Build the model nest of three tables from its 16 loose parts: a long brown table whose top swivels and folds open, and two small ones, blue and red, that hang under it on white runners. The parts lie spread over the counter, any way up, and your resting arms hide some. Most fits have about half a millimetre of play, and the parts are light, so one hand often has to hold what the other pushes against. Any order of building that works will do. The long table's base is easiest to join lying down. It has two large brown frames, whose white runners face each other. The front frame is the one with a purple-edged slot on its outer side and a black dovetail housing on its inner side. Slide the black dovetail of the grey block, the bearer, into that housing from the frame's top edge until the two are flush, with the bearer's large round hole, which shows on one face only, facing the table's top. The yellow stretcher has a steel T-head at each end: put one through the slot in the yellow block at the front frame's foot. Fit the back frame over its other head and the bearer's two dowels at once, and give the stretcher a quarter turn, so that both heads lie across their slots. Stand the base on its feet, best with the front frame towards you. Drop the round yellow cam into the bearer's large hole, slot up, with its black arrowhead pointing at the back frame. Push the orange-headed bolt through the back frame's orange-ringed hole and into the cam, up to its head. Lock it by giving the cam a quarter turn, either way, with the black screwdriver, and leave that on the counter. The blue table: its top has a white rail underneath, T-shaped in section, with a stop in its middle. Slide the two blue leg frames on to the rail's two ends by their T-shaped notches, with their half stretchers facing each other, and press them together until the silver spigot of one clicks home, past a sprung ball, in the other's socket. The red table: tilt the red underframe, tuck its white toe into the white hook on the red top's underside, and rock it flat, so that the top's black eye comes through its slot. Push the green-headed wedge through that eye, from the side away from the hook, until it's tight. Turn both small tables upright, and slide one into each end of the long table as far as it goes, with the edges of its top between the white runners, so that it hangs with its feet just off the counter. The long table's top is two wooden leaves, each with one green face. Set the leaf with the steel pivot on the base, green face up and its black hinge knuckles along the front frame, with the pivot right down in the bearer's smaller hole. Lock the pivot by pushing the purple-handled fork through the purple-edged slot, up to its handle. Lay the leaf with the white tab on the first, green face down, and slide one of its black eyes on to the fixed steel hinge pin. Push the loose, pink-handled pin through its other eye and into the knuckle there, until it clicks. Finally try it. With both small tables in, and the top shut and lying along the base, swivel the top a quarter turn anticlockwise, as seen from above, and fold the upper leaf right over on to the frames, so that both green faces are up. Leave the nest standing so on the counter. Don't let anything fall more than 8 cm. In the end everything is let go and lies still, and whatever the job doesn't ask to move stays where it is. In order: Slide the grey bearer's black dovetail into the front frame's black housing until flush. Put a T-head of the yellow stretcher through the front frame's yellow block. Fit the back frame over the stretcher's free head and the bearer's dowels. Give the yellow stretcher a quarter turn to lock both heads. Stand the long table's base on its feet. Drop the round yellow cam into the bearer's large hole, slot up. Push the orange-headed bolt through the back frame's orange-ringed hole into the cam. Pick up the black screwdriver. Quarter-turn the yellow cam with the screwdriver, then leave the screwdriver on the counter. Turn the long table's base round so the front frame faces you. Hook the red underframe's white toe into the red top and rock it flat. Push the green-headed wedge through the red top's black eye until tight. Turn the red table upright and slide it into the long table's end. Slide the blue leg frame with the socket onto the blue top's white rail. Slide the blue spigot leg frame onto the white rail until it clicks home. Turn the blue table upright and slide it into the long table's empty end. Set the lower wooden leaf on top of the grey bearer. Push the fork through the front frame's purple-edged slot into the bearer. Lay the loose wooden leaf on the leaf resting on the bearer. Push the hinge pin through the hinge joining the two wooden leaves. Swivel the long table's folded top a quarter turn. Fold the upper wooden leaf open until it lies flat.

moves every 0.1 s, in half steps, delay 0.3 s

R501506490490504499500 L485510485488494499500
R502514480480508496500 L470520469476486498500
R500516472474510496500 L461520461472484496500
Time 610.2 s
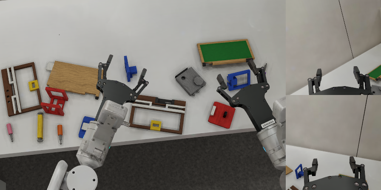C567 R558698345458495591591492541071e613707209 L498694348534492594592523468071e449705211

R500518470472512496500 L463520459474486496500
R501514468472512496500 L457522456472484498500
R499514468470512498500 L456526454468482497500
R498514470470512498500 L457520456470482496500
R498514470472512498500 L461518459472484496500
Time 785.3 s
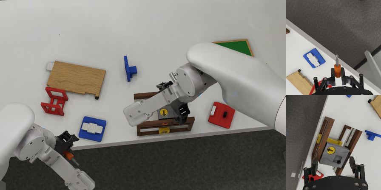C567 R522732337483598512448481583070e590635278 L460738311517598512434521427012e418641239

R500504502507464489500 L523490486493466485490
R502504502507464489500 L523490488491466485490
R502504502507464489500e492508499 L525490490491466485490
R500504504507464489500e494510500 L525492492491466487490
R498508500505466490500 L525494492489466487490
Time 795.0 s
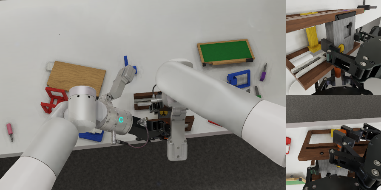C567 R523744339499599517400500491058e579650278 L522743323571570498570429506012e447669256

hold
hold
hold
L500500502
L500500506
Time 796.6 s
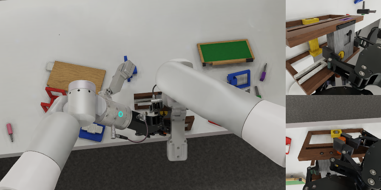C567 R523744339499599517400500491058e579650278 L521743325571570497570429506012e450669258

L496500506
L496500506
L496500506
L496500506
L496500506
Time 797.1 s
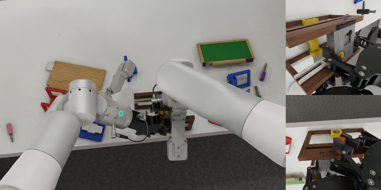C567 R523744339499599517400501491058e579650278 L522743326571570497570429506012e451668258

L498500502
R498500500 L500500500500500500490
R498500500500500500514 L500500500500500500515
R498500500500500500514 L500500500500500500515
R500500500500500500512 L500500500500500500512
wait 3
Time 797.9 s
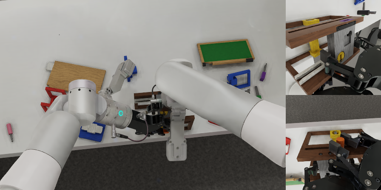C567 R523744339499599517400500491069e579650277 L521743326571571498570429506024e451668258

hold
R502492500 L494494498
R502484498 L488488499
R500458496 L470474502
R500440494 L458460503
R522446504505514506460 L469472506
R543462514507528515460 L490490503
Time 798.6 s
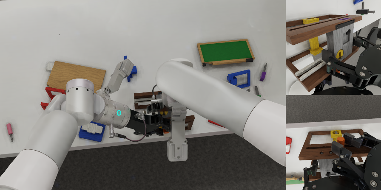C567 R523742338499599516400501491070e581648278 L520741326571570497570429506025e449667258

R551478512507534517472
R543484512507534517491
R536490507505532518500
R536490507502534520500 Le502488504
R534494505502534520500 Le502488506
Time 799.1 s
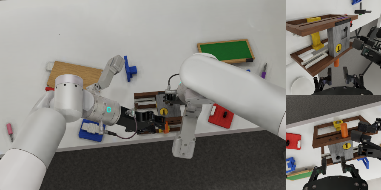C567 R530732339494597522401491510032e595643278 L515737326571570498570429506025e445665257

R534496505502532520500
R534498503500532520500
R534500505498532522500
R532500505498532522500
R534502505498532522500
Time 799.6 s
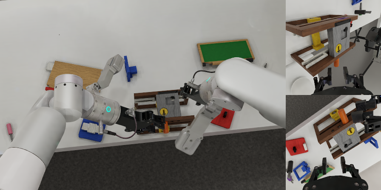C567 R538730341484595528411473538031e610644275 L515737326571570498570429506025e445664258

R532502505498530522500
R534502505496530522500
R534502503496530524500
R534504505494532524500e541528469
R534508503492530523500
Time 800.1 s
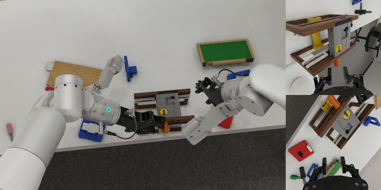C567 R545729343473590533432458560031e622648269 L515737326571570498570429506025e445663258

R532508503494530526500
R534508503492530523500
R534508503492528523500
R532508505492528525500
R536512503490528525500
